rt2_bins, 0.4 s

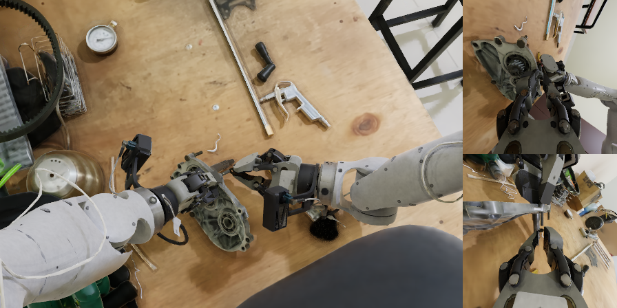R 391 -80 67, 59 79 -19, 71 -39 59, 10. L 385 -29 110, 14 -75 -65, 12 -64 76, 7. Camera 194 28 1017, 23 -11 -97, -44 -90 0

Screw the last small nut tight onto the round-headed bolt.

0 129 131 131 128 128 128 255 128 128 128 128 128 128 255
